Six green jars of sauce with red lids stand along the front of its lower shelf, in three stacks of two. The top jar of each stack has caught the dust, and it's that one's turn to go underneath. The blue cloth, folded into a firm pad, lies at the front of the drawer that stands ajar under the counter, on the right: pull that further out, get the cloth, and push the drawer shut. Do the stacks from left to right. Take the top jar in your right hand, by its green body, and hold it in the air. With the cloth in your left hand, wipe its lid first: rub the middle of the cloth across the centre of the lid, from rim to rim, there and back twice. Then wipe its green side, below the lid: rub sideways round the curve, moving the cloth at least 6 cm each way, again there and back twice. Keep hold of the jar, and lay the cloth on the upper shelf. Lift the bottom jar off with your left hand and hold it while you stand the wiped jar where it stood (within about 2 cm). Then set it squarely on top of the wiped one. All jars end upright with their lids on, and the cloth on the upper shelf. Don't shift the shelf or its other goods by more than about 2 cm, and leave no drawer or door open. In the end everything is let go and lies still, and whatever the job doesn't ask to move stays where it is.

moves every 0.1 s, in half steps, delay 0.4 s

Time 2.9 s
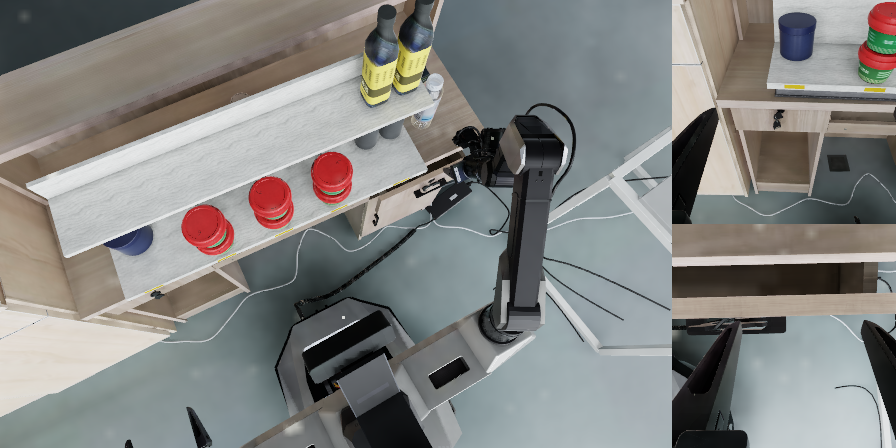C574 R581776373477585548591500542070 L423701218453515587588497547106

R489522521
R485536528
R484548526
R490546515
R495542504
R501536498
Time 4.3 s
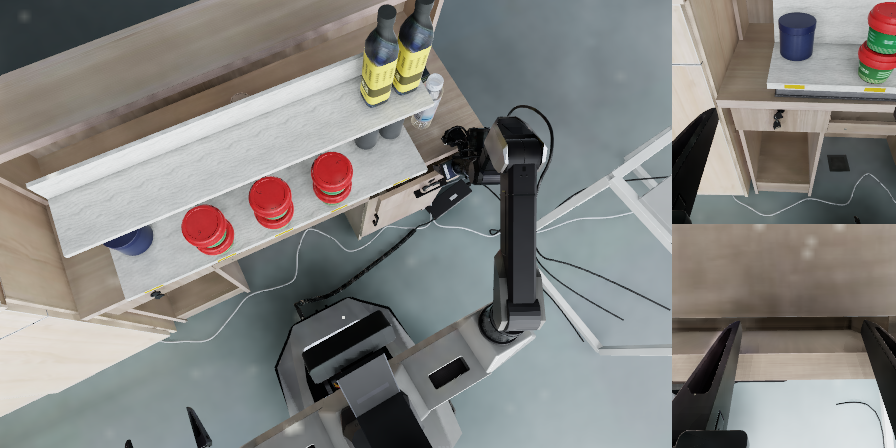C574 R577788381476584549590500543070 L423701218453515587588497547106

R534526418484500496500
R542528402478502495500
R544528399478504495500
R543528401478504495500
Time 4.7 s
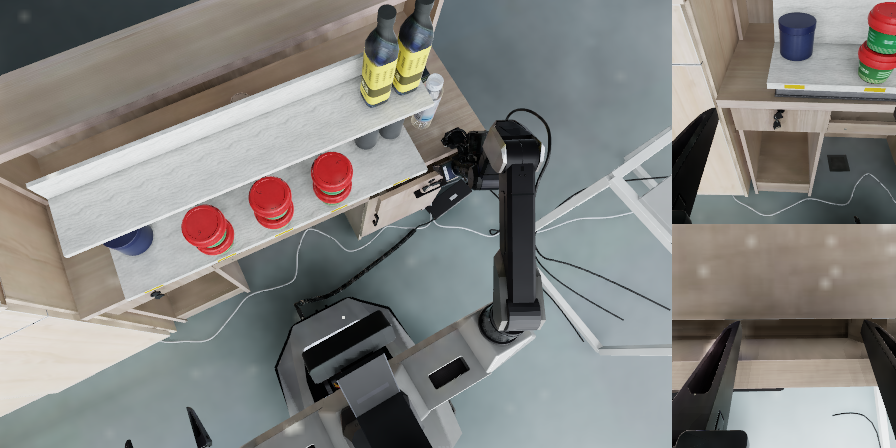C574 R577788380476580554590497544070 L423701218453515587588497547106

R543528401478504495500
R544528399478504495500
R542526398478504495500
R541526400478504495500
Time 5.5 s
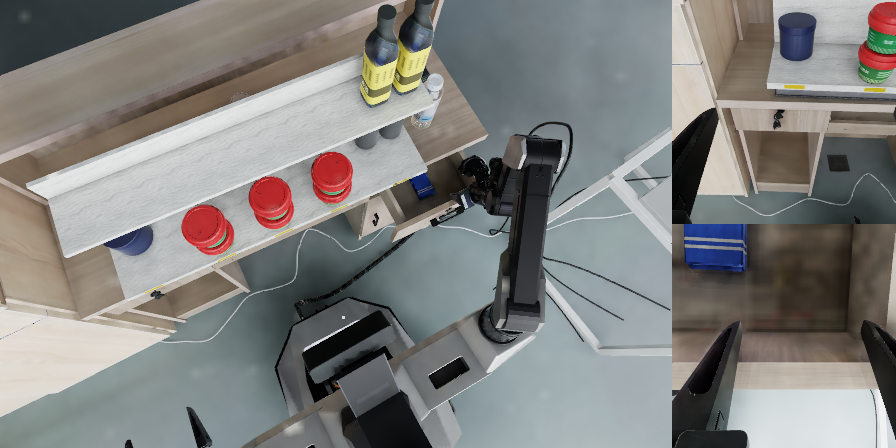C574 R589789356479586546589498545070 L423701218453515587588497547106

R519516442485504499500
R511514458489502499500
R504512471491502500500
R500512478493502501500
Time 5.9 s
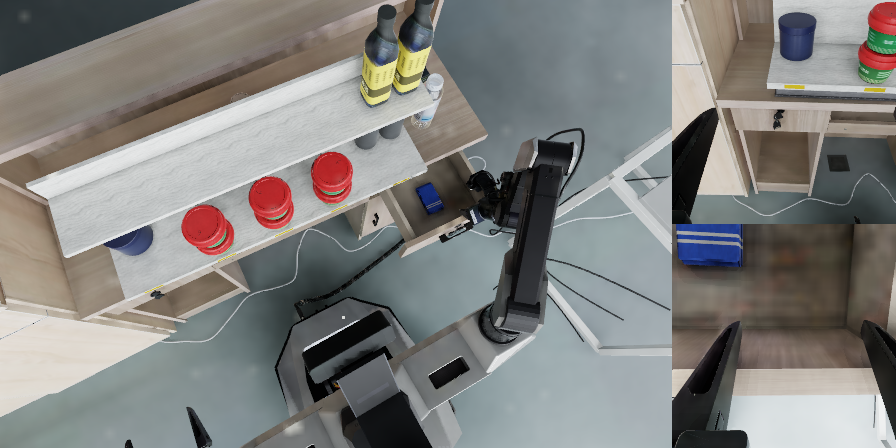C574 R595790346482589541590498545070 L423701218453515587588497547106

R500512478493502501500
R501512480493502501500
R502510479491502500500
R501510480491500500500
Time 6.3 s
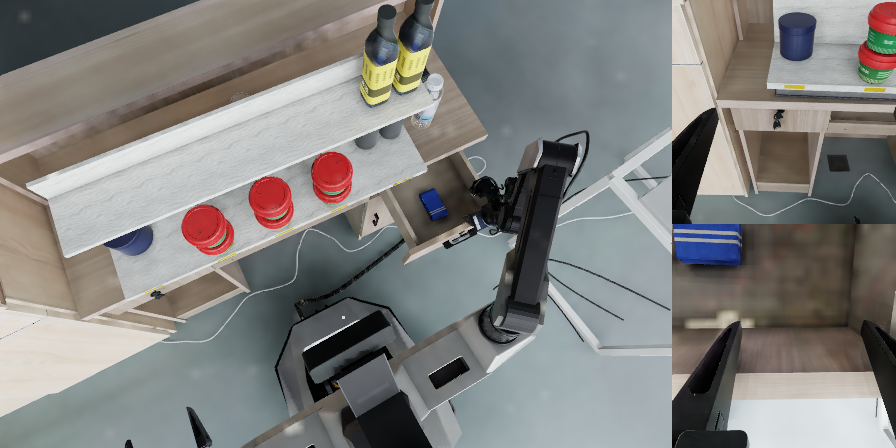C574 R596791343482590540590498544070 L423701218453515587588497547106

R499508484493500501500
R500506491
hold
hold
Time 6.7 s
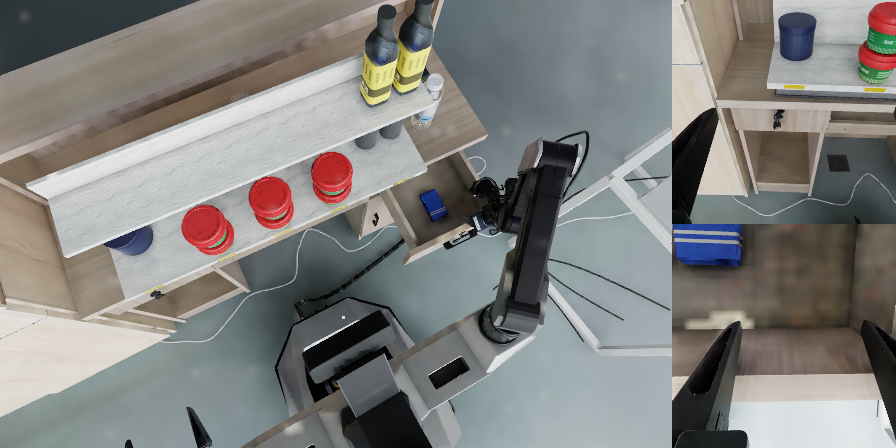C574 R596791342482590539590499544070 L423701218453515587588497547106

hold
hold
R488498514
R476496524
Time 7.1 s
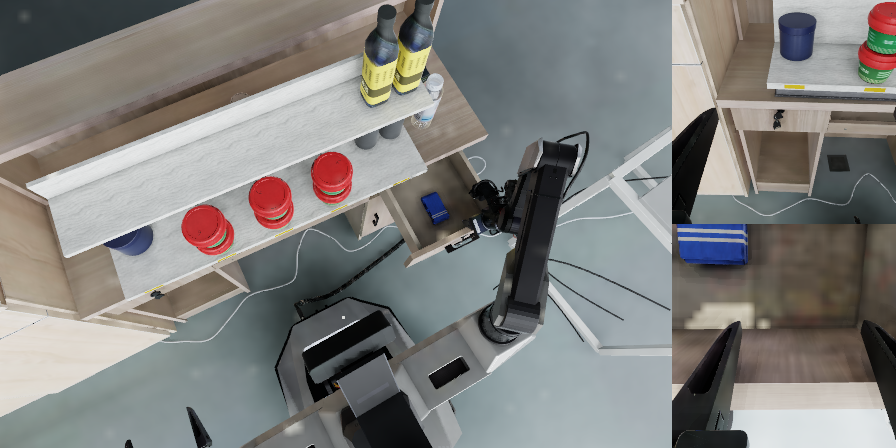C574 R596792340482591537590500544070 L423701218453515587588497547106

R451494547
R426490568507500499500
R407498571513498500500
R398506557516500504500
R414512534512500504500
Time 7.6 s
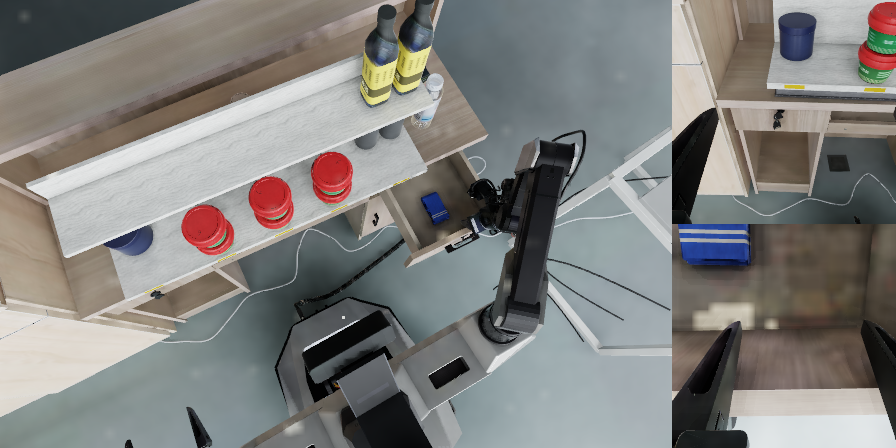C574 R593794340483593532591502541070 L423701218453515587588497547106

R435512520510498503500
R462504516508498502500
R482496518508498502500
R491492518507500504500
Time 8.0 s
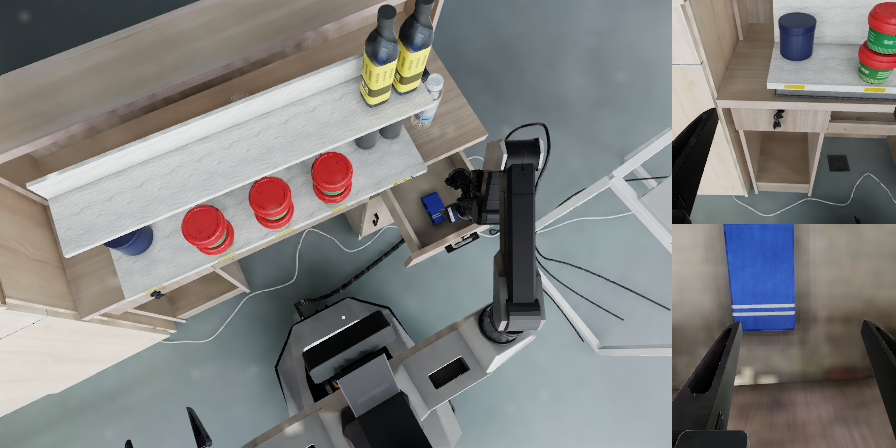C574 R577796349484592537592500539070 L423701218453515587588497547106

R494490520507500504500
R493490519507500504500
R494488520508500502500
R494492515
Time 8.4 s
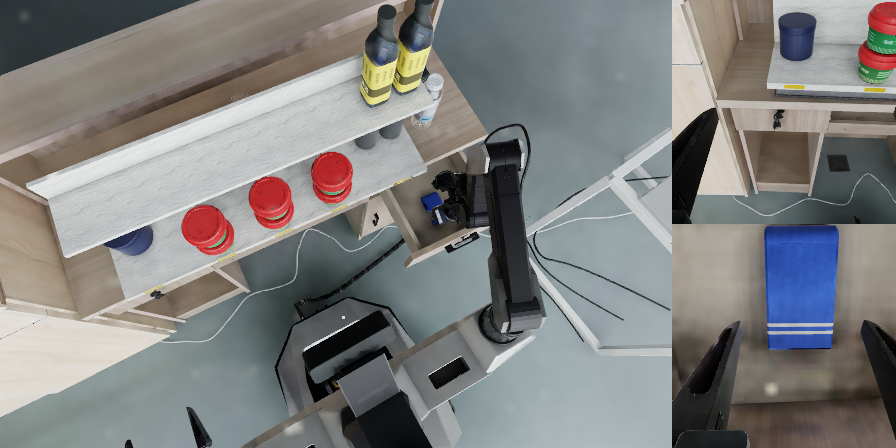C574 R573797348484592537592500540070 L423701218453515587588497547106

R495494509
R497496505
R498498504
hold
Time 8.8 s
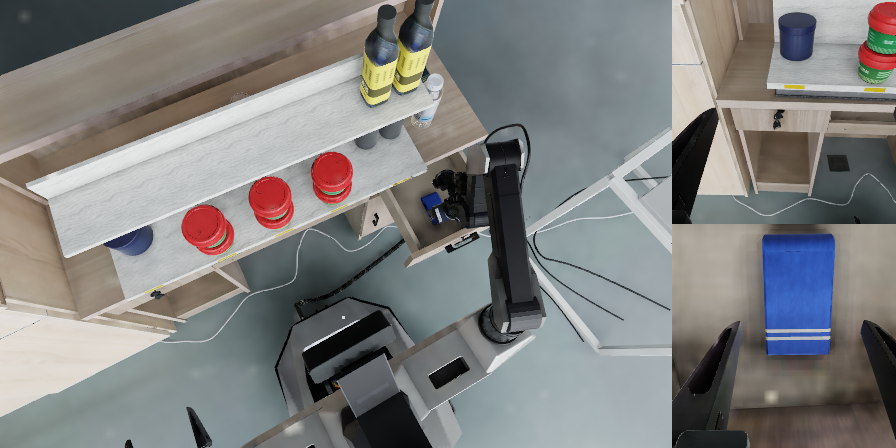C574 R573797350483591539592500540070 L423701218453515587588497547106

hold
hold
R495510513
R490522524
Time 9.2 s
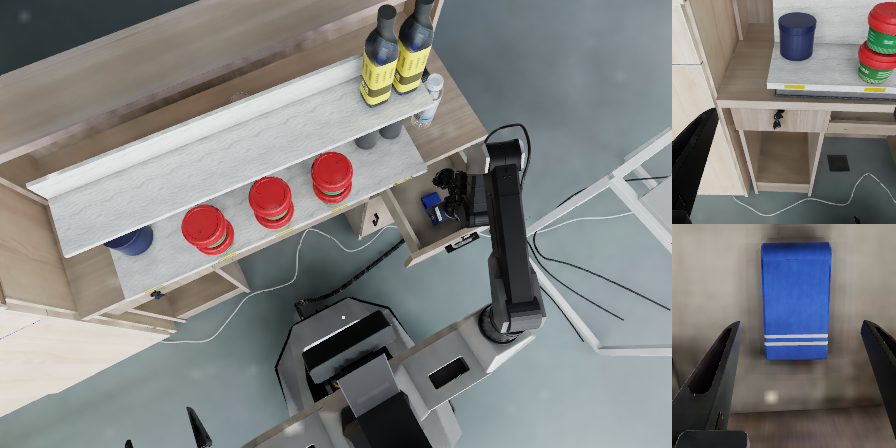C574 R573797351483590540592500539070 L423701218453515587588497547106

R482538534
R480550530
R485550524
R490546515496498498500
R495544506
R495540506
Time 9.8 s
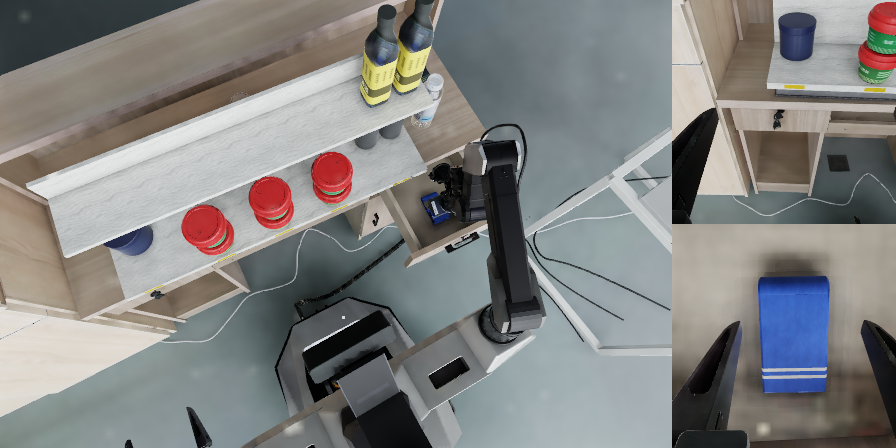C574 R570801358482589542592500539070 L423701218453515587588497547106

R498528499
R500516496
R501506494
R500504496
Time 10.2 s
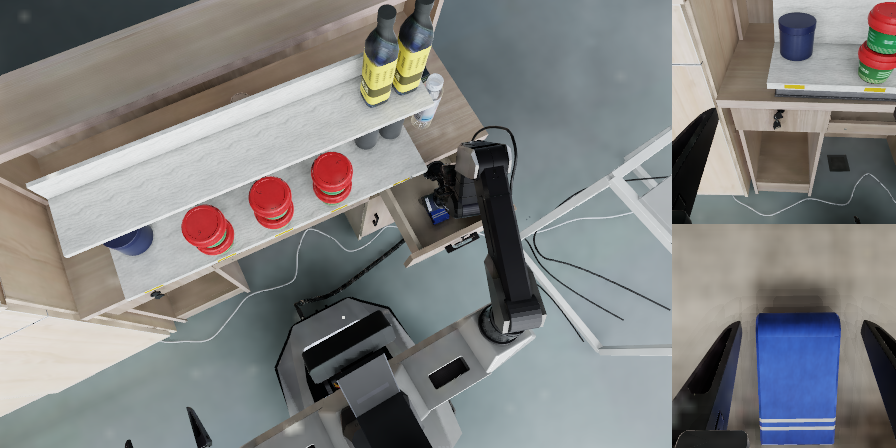C574 R568808362482589541592500540070 L423701218453515587588497547106

R500504496
R500504496
R502502496
hold
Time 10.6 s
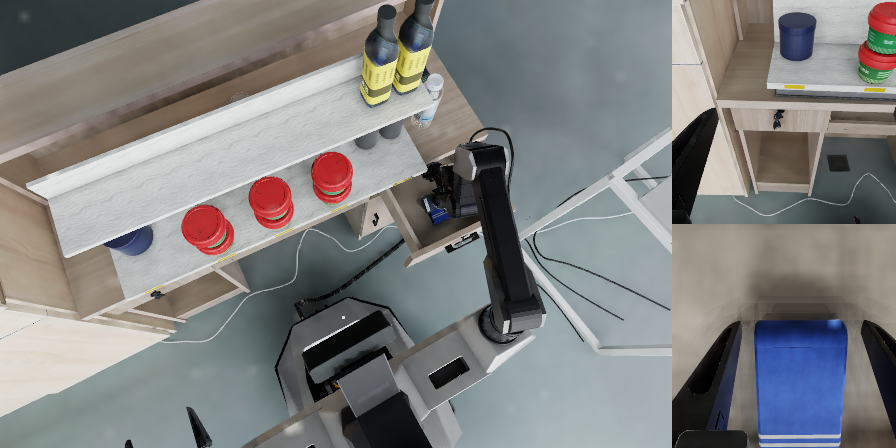C574 R568809361482590541592500540070 L423701218453515587588497547106

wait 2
R501502498500500500462
R500500500500500500462
R500500500500500500474
R500500500500500500483
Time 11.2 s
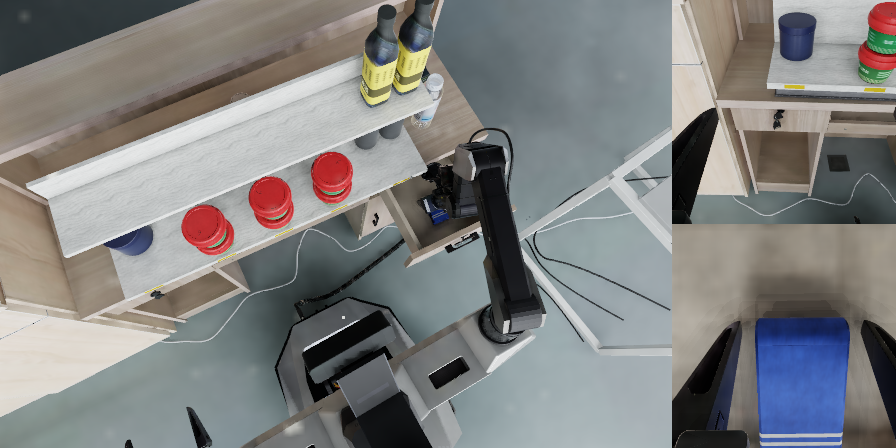C574 R568810361483590540592500540070 L423701218453515587588497547106

R500500500500500500483
R500500500500500500483
hold
hold
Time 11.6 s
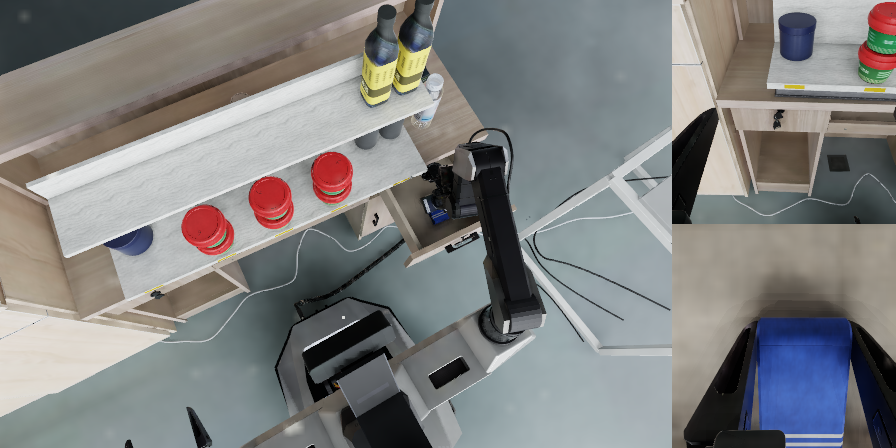C574 R568810361483590540592500540050 L423701218453515587588497547106

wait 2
R502480501
R504462500
R506422501
R507390504
R516362504
R525348504506498501490
R558378480502498501490
R586410457500500500490
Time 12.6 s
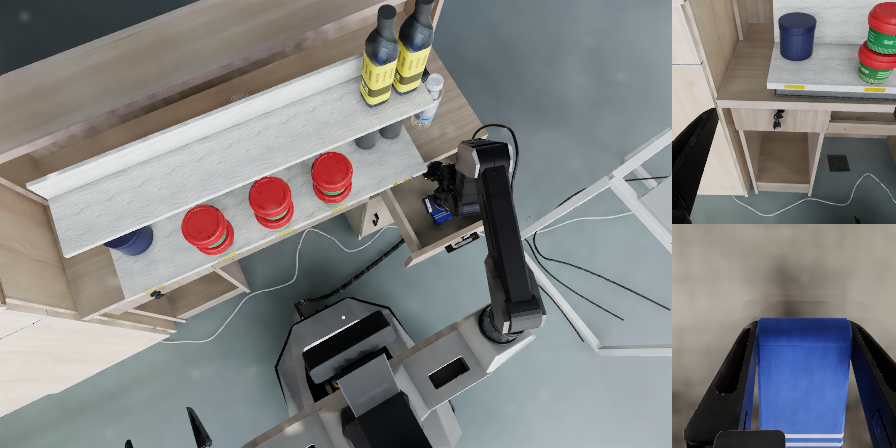C574 R569800358484591537592500540050 L423701218453515587588497547106

R612456432495502497490
R617484419492502498490
R620498418492504498490
R620502416490506497490
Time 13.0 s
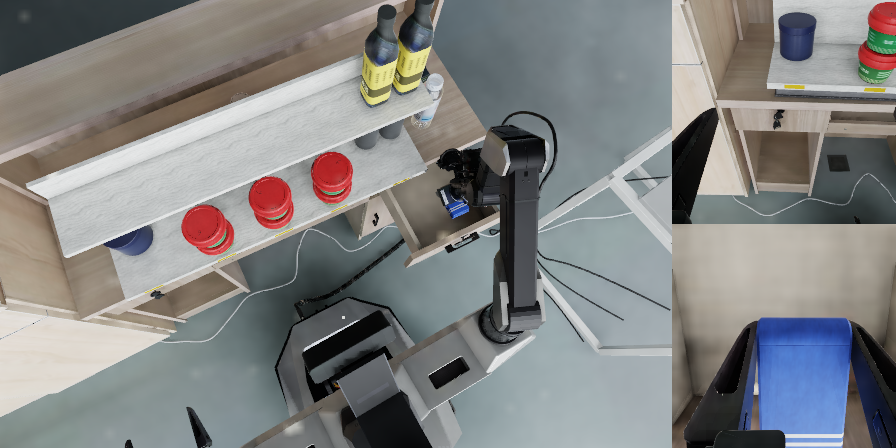C574 R579779354484591537590499543050 L423701218453515587588497547106

R611518422489506499490
R601534427491506500490
R562566451495506502490
R526592475496506503490
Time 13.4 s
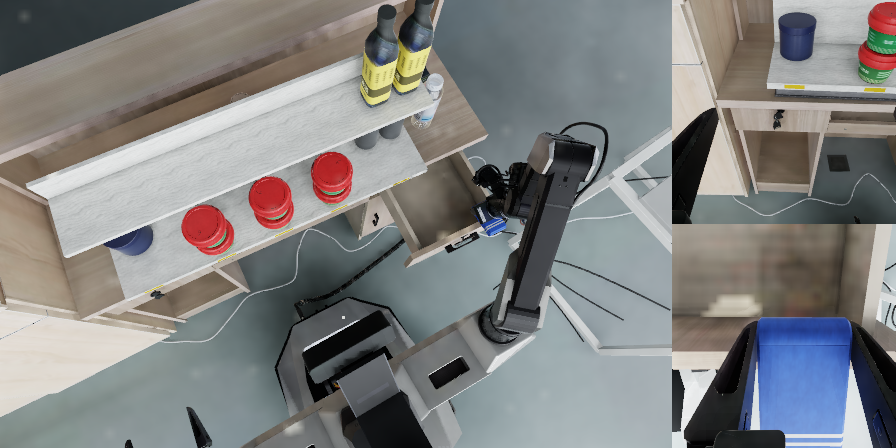C574 R601777339486594531589498546050 L423701218453515587588497547106

R499588488
R491574486495498504490
R491540491
R495518497
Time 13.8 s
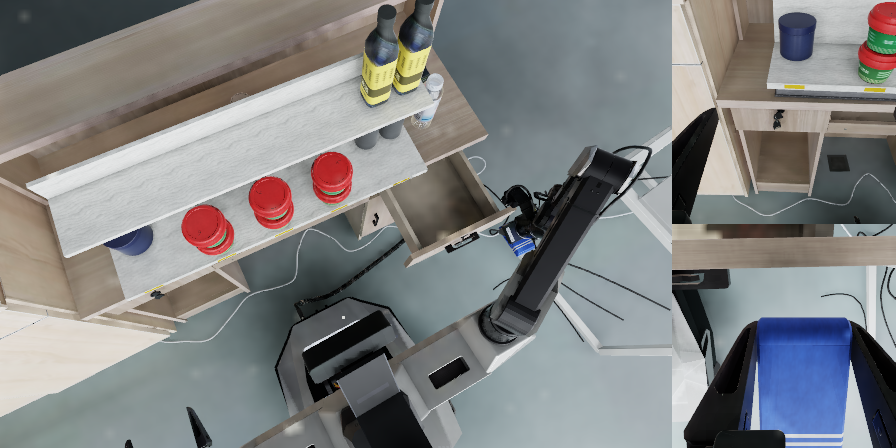C574 R615787330489595529590497543050 L423701218453515587588497547106

R496504503
R499500506
R498498504
R498498504
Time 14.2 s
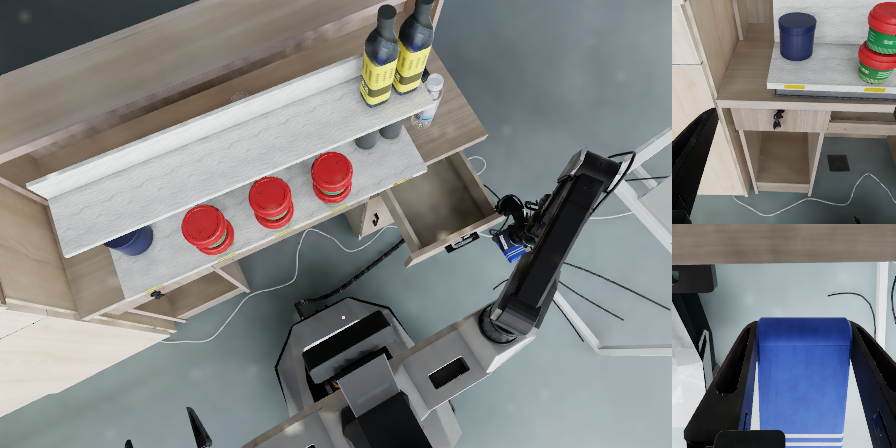C574 R614796328487596526590500543050 L423701218453515587588497547106

hold
hold
hold
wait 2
R493502514
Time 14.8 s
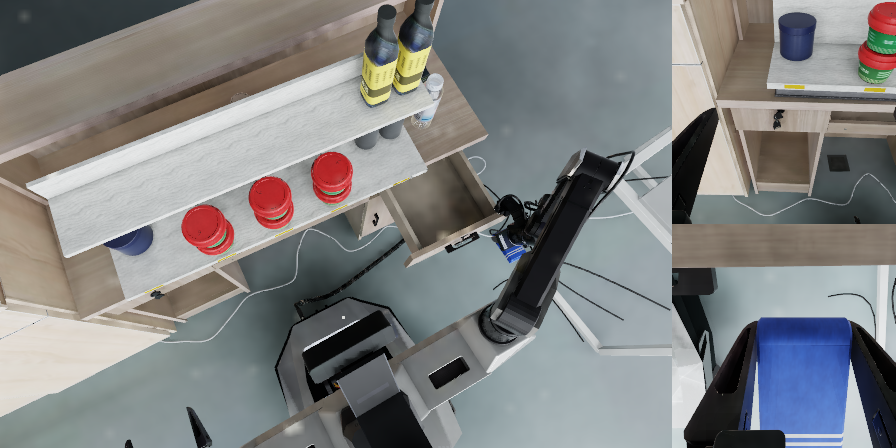C574 R614796328487596527590500544050 L423701218453515587588497547106

R486502527
R479502545502498501490
R473502556504498502490
R466500577508498502490
R460498590510498503490
R452494613519494503490
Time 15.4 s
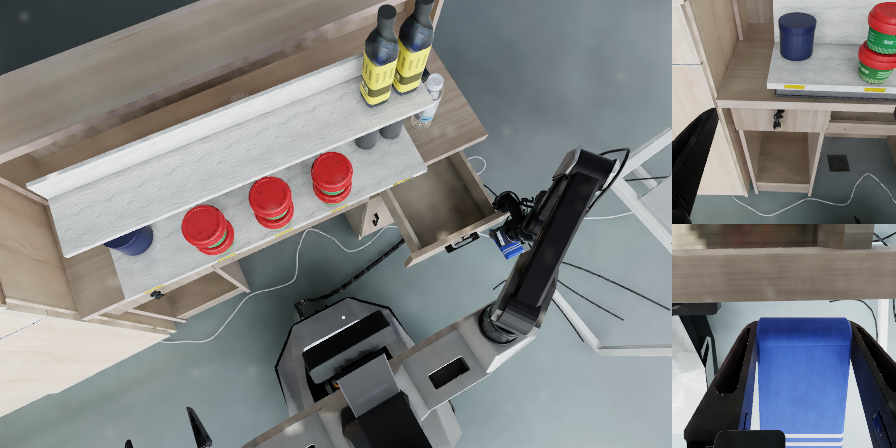C574 R612797333486595527590501543050 L423701218453515587588497547106

R451492619521494502490
R453490615521494504490
R454490614521496504490
R454490614521496504490
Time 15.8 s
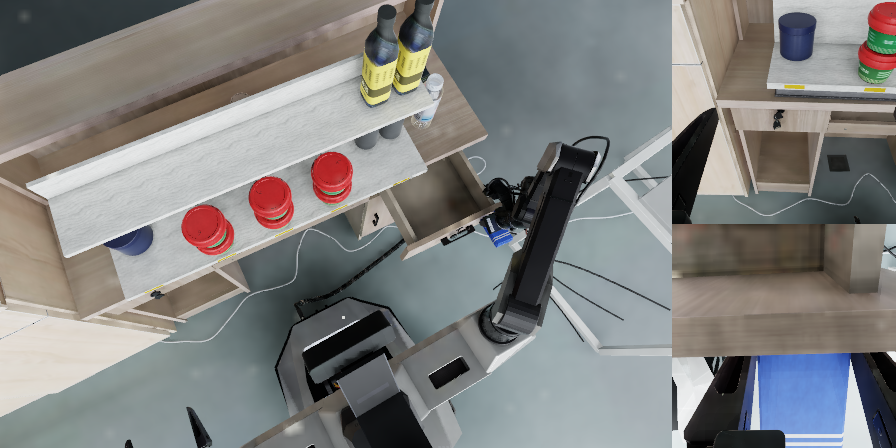C574 R605798345484595529591503541050 L423701218453515587588497547106

R453490615521496504490
R454490614519496503490
R454490614519498503490
R462490600517498502490
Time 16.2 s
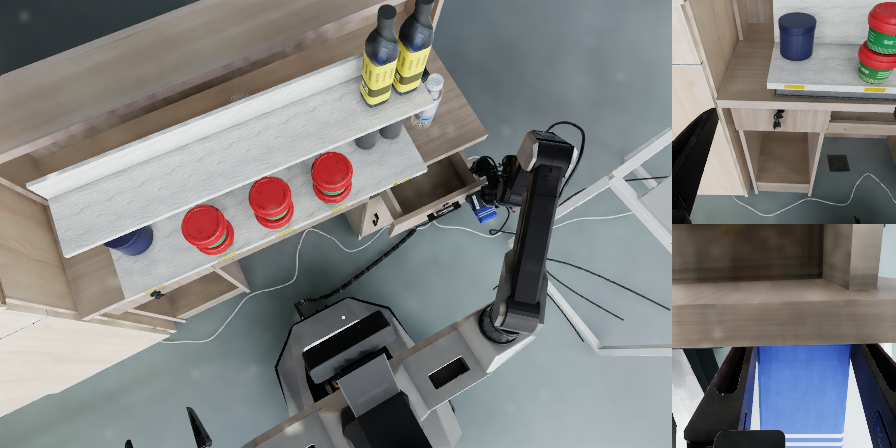C574 R597798362481591536591503542050 L423701218453515587588497547106

R466490586515498501490
R478490563510498498490
R484492548508500497490
R489492539
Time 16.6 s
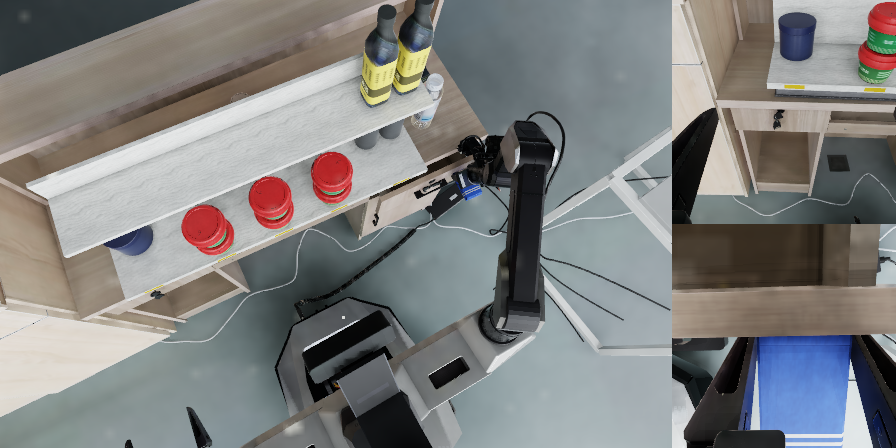C574 R588798380477587543590503543050 L423701218453515587588497547106

R490492537
R495492527
R499492520
R499490520505500498490
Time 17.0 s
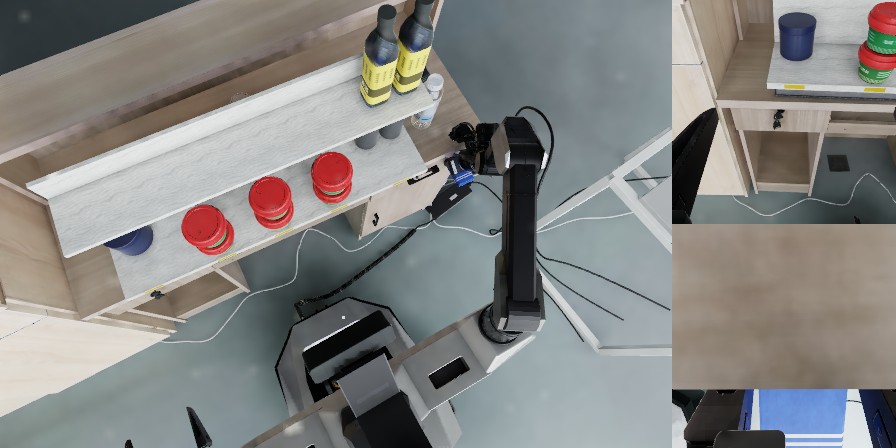C574 R585798388477586545590502543050 L423701218453515587588497547106

R499490520505500498490
R499490520507500499490
R500488518507500499490
R498488517507498499490
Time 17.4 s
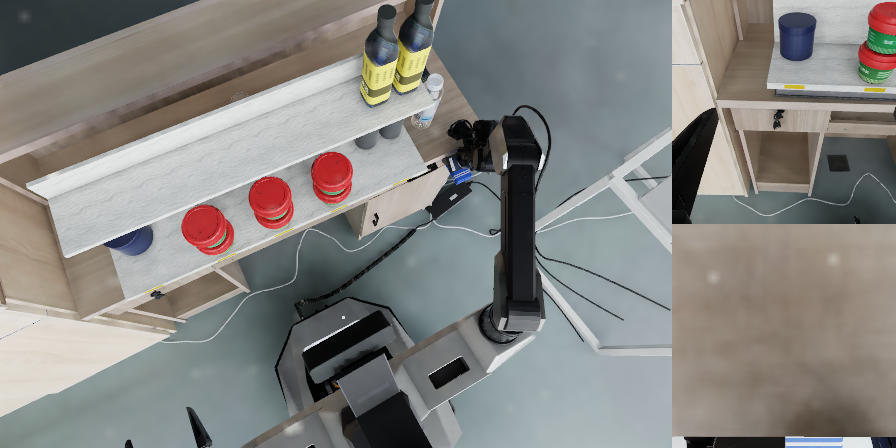C574 R584798389477587544590502543050 L423701218453515587588497547106

R498488517507498499490
R498488517507500499490
R499490515507500499490
R499488515507500499490
R499488515505500498490
R499490515
R499488515
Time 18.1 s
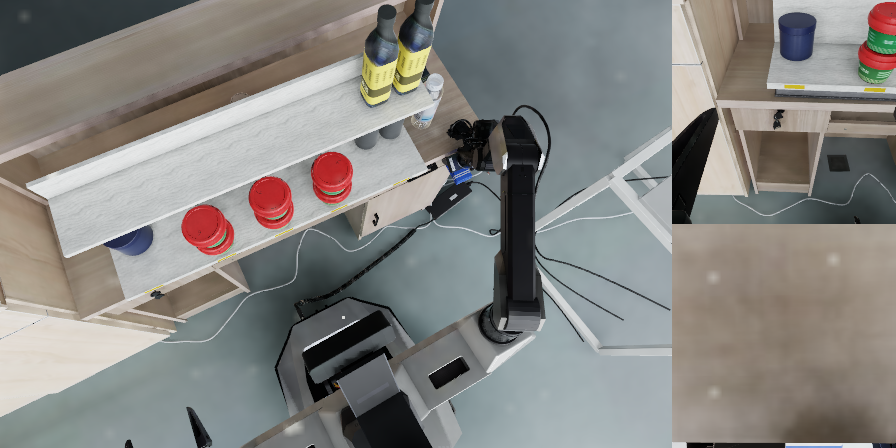C574 R584799389477587544590502543050 L423701218453515587588497547106

R499488515506498501490
R500482496504498500490 L502494505502502496469
R505476478 L502490510502504492469
R506460436498502499490 L504482518504506484481
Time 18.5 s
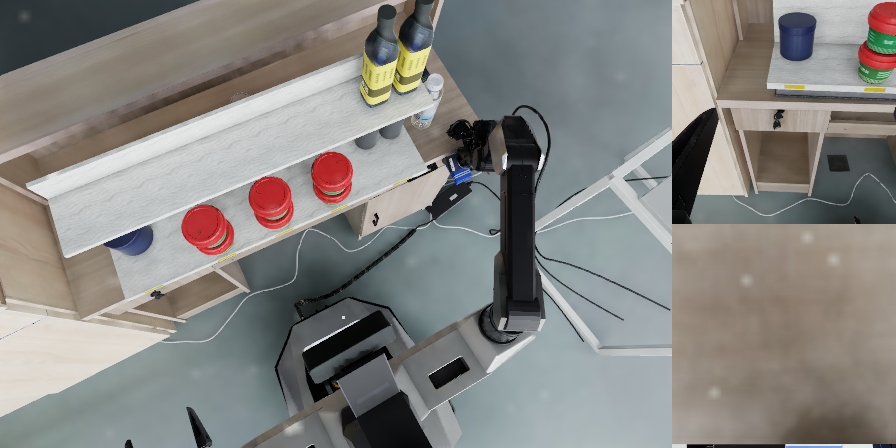C574 R584799389477587544590502543050 L423701218453515587588497547106

R507454395491506500490 L508474524507508479500
R491436374486516509490 L507464533509510473500
R475416374487524516490 L508458540509512469500
R464398387491528518490 L511456548510516464500
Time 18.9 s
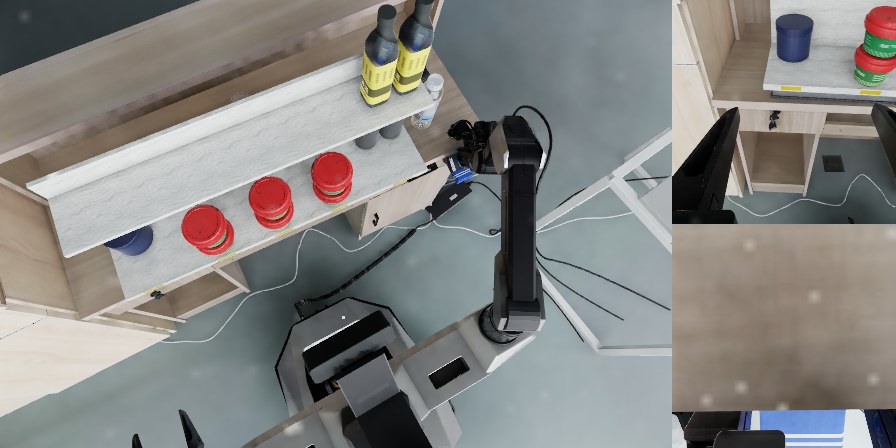C574 R584794388478584549590499543050 L423699219456516588589491546076

R457392392493528519490 L512456554510516460500
R451394395492526520490 L516460560508518459500
R445394397489522521490 L511462562505514460500
R434394407487516525490 L514466568503514459500
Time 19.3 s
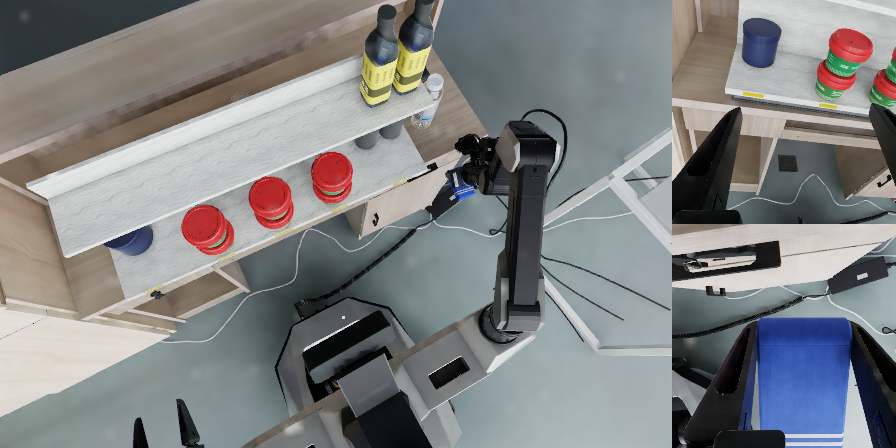C574 R580779367477584548595510528050 L425691227466517593587469537076

R424394413485512528490 L531470575504522457500
R412398422483506532490 L532476577502520458500
R403398427483500536490 L525482576499516459500
R397400433482496538490 L531488579497518458500
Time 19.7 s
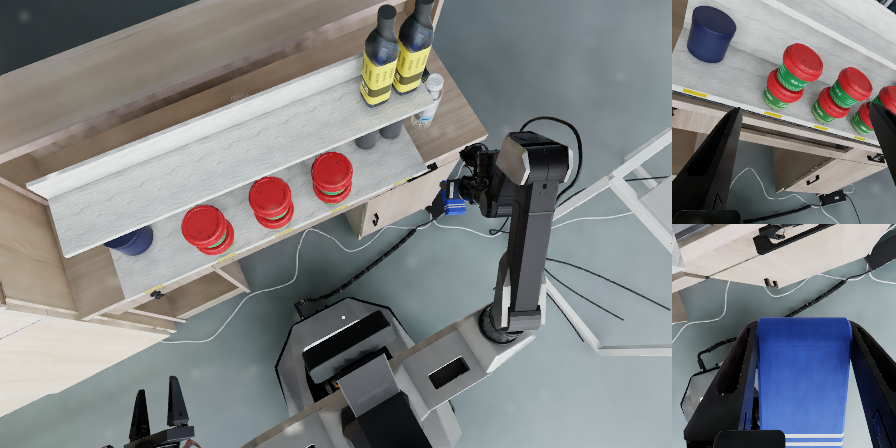C574 R569760350472583549596527510050 L427684238482519597577442526076

R398402436483494536490 L531494579497516458500
R397402437485494537490 L534500581494516459500
R399404434482494538490 L540506579494516459500
R397410433482494538490 L545512578492516460500
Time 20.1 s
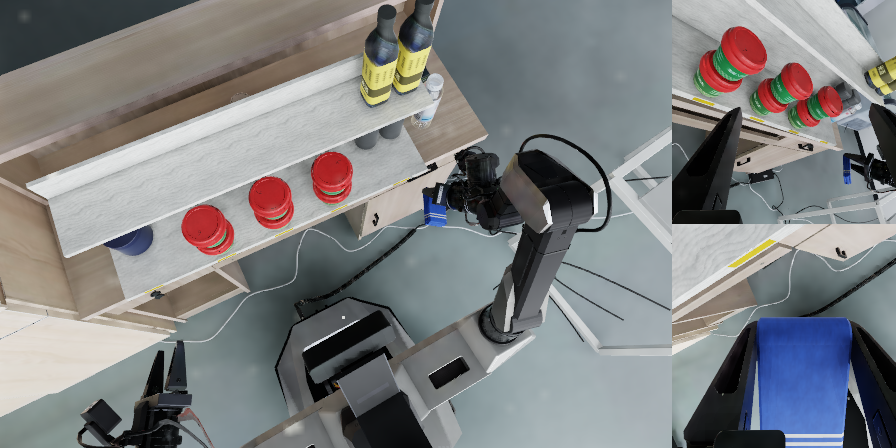C574 R551741338454579541587550500050 L433679253499520598558420517076

R396414436481494537490 L547518574491516461500
R388426437481494535490 L551522572490514463500
R384436442481494535490 L552526570489514465500
R377452447481494533490 L556532565486516466500
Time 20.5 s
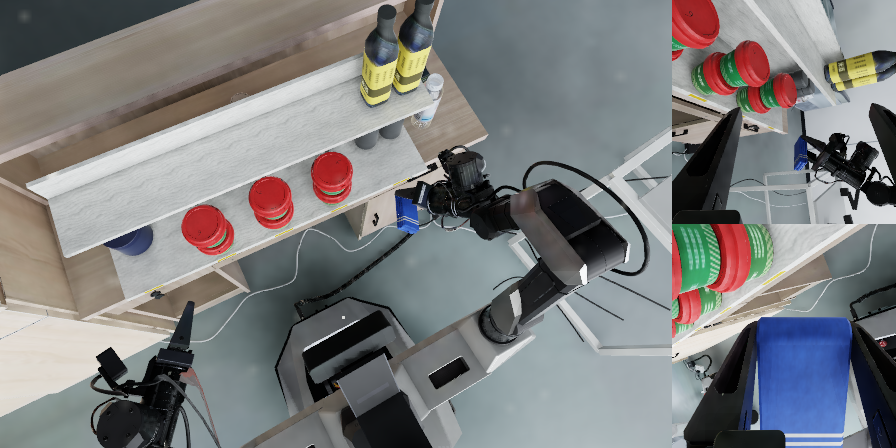C574 R531722329434567534569572493050 L440679268515521597533407515076

R371466453480494530490 L558536562486514466500
R366486459481494528490 L557536555487512468500
R363500464480494526490 L556538548487514473500
R372514469480494521490 L547532540490512477500
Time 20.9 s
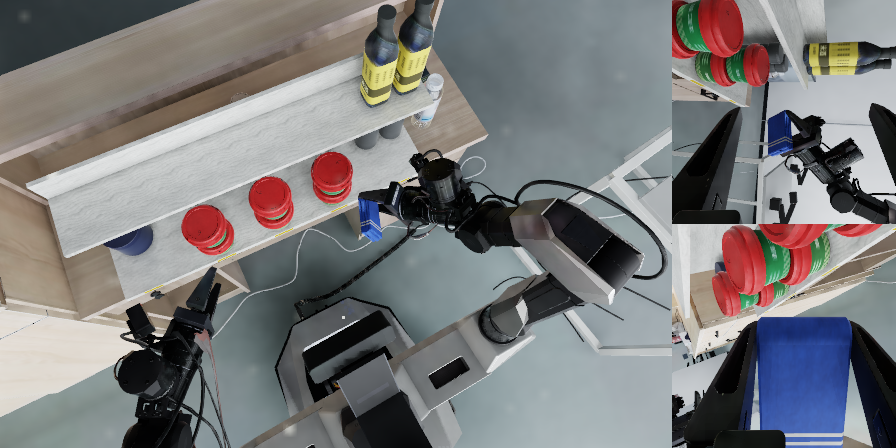C574 R507705320416548527545588484050 L450683281530521593509402520076

R377518472482496518490 L539526534492508480500
R409524480486496510490 L528518524494506486500
R434528484489496503490 L523514517496506491500
R470532493493498496490 L511506510
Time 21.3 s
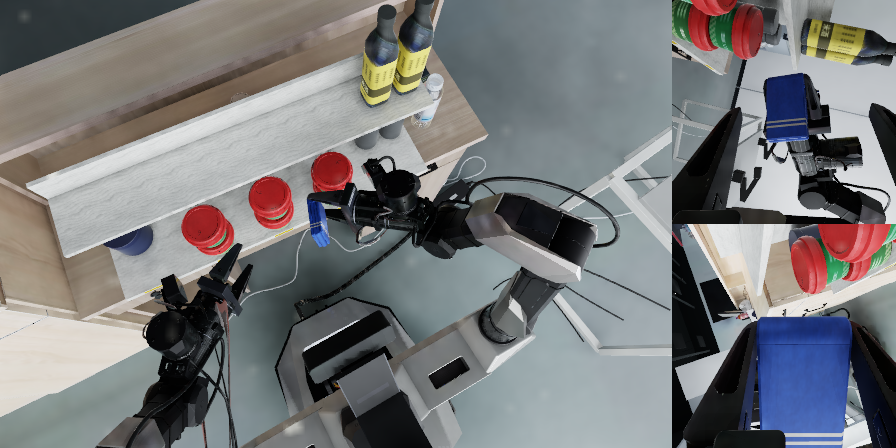C574 R481696315406526521521595475050 L459690290541522589491404528076

R491530500497500494490 L507502504
R503528499497502492490
R504526500497502492490
R505526498497500492490
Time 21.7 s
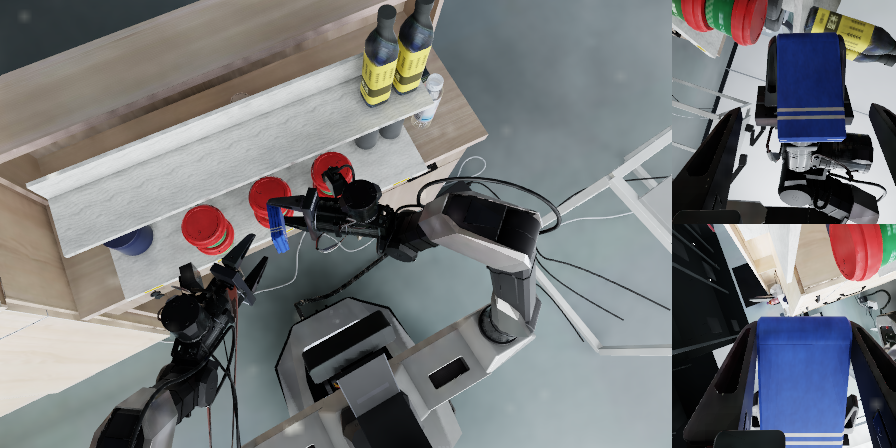C574 R466695312403518518512595470050 L463692294545521587485406531076

R506524501496500491490
R505520503497500494490
R504512500
R503508499
